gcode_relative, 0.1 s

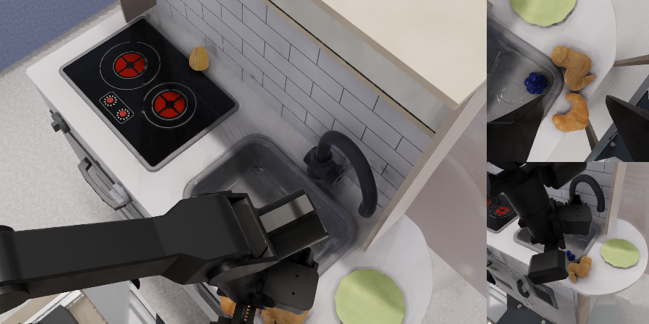R 274 -119 113, 13 -20 -97, -84 -54 0, 69. Camera 159 -214 795, 31 34 -89, 74 -67 0

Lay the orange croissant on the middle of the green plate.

G91 G1 X-5.4 Y6.4 Z-3.1 A-0.7 B-0.1 C-3.9 S60.8
